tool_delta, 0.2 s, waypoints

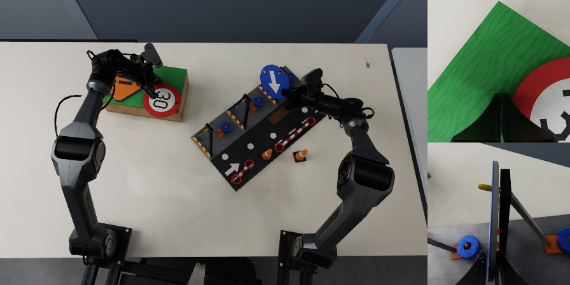R 256 869 458, -64 55 53, 74 27 61, 5. L -176 854 486, 44 86 25, 47 2 -88, 0. Camera 970, 1 95 30, 100 -1 0

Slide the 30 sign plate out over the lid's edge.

R499500500499499500495 L503507503498500500500
